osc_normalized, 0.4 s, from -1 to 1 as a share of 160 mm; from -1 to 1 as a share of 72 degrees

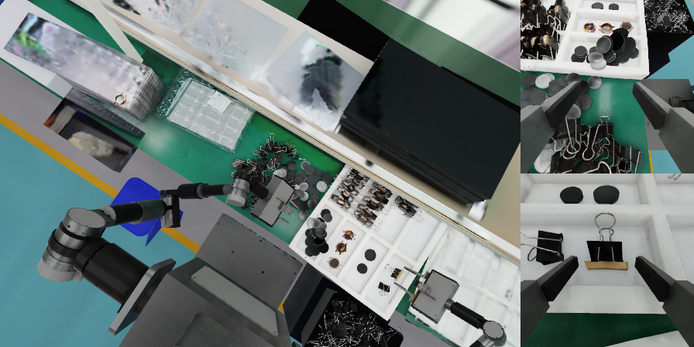R 385 -515 34, 4 67 -74, 100 -6 0, 64. L 352 -28 131, 0 -64 -77, -100 0 0, 57. Camera 274 38 1190, 14 10 -99, 53 -85 -1

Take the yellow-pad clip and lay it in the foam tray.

[-0.016, -0.025, 0.223, 0.000, 0.002, 0.001, -0.54, 0.000, 0.000, 0.000, 0.000, 0.000, 0.000, -0.37]
